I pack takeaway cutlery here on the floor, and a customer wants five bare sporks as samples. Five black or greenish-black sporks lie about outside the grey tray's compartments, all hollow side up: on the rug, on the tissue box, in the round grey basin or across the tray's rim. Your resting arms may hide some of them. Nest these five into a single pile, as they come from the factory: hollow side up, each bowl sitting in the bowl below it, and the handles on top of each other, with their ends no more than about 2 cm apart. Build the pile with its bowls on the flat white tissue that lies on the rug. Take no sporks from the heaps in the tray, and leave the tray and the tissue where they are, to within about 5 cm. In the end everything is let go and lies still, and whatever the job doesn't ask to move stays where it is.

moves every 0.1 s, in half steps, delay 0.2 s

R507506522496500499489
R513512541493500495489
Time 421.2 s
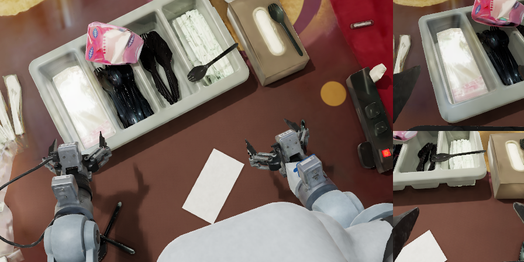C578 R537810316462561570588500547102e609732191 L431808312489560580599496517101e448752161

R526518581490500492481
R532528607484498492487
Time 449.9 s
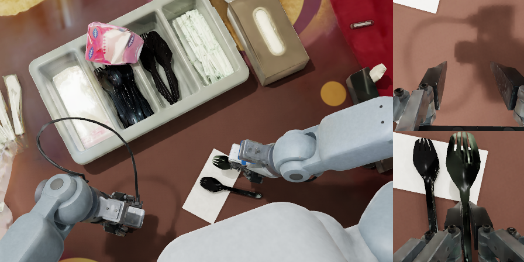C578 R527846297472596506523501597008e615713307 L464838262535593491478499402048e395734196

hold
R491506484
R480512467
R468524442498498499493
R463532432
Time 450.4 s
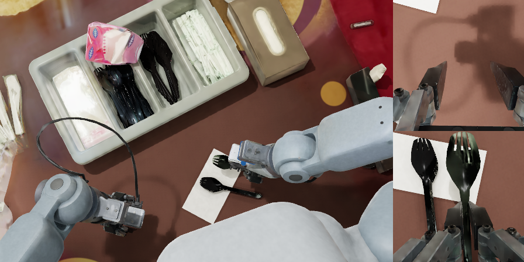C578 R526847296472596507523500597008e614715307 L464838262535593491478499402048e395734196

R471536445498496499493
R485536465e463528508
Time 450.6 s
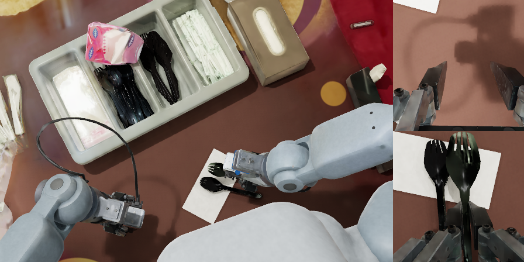C578 R523849291472596507522500597008e611719307 L464838262535593491478499402048e395734196

R496530488e471514509
R502526494
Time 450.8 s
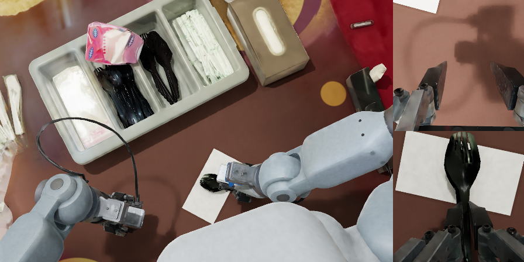C578 R520852286472596506521501598008e607723307 L464838262535593491478499402048e395734196

R502514501
R501506496
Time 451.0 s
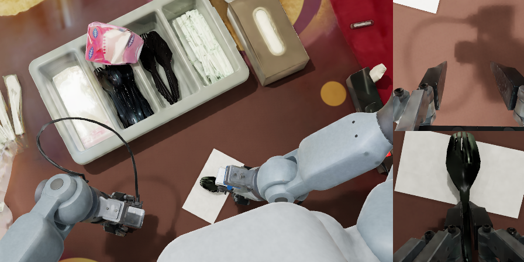C578 R519855285472596506521500598008e605724308 L464838262535593491478499402048e395734196

R498500493500500500517
R498500493500500500517
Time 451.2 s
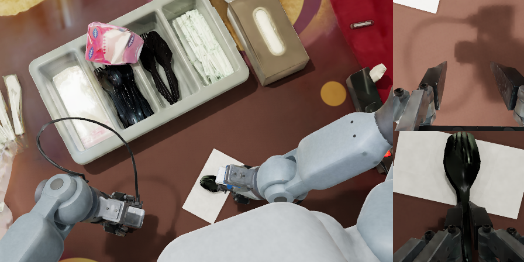C578 R520856286472596506521500598008e604725308 L464838262535593491478499402048e395734196

R498500493499500502514
hold
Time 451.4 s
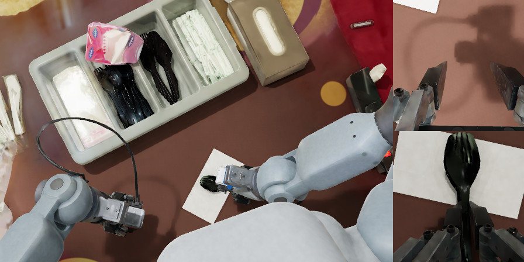C578 R520856285472596506521500598014e604725308 L464838262535593491478499402048e395734196

hold
hold
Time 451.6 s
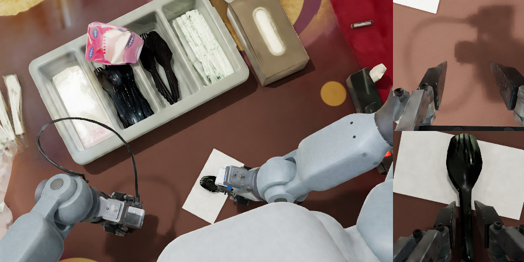C578 R519856285472596506521500598023e604725308 L464838262535593491478499402048e395734196

hold
R502482501
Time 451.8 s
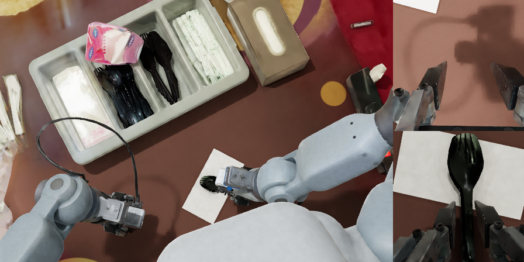C578 R519856284472596506521500598023e604725308 L464838262535593491478499402048e395734196

R502466501
R497438501500500500540
R495418502500500500540e521454514
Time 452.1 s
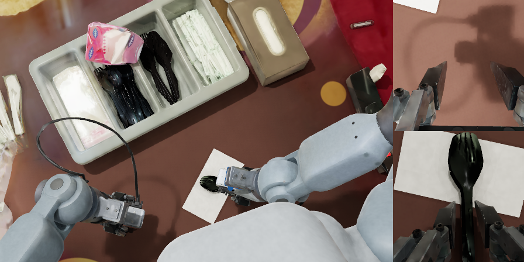C578 R520854284472596506521500598023e605724308 L464838262535593491478499402048e395734196

R490424505499500502537e516456516
R493442502499498502518
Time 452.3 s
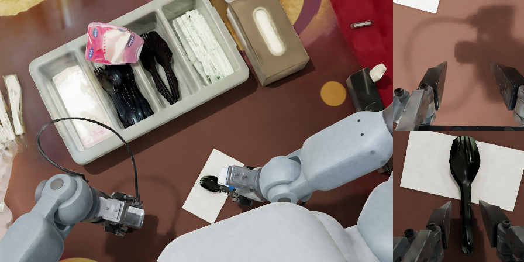C578 R521848284473596506521500598042e607720308 L464838262535593491478499402048e395734196

R498472499500500500508
R498490499
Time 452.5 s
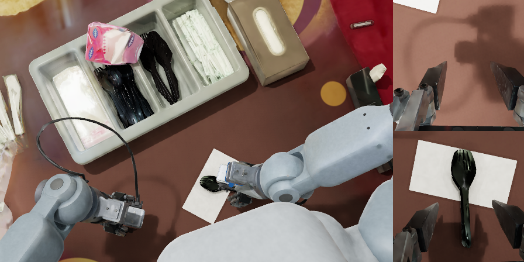C578 R520841285472596505521501598065e609716310 L464838262535593491478499402048e395734196

hold
hold
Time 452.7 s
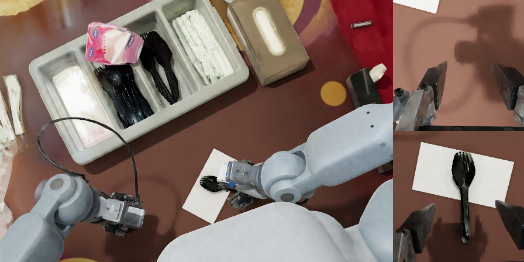C578 R520839284472596505521501598069e610715310 L464838262535593491478499402048e395734196

hold
hold
